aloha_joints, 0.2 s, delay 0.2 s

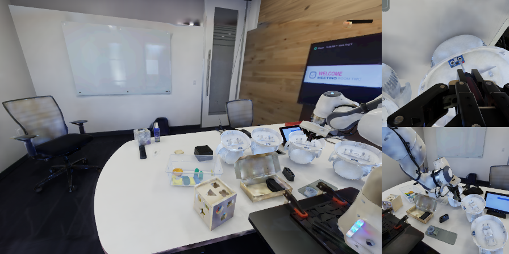R joints -101 49 62 -121 -90 144 91, 498 -398 250, 28 -29 -91, 92 35 17, 14. Camera -150 634 655, 89 -29 -35, -29 -96 3
[-1.761, 0.859, 1.083, -2.110, -1.576, 2.515, 1.586, 0.15]

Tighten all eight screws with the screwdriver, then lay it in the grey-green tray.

[-1.763, 0.861, 1.082, -2.110, -1.573, 2.513, 2.560, 0.00]
